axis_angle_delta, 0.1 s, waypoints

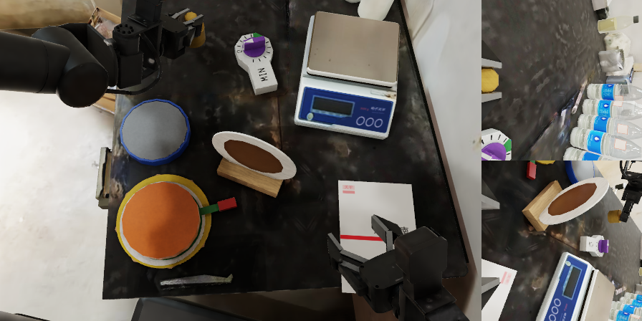R 304 -196 123, 66 48 -58, 59 -81 0, 70. L 658 180 92, 85 -22 -47, -26 -97 0, 26. Camera 155 -53 719, 35 9 -93, 25 -97 0

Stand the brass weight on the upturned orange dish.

right position: -0.1 0.0 0.0; rotation: -0.88 0.44 0.19 0.6; gripper: 7.0
left position: 0.5 -0.1 0.8; rotation: -0.53 -0.84 0.13 1.2; gripper: 0.0
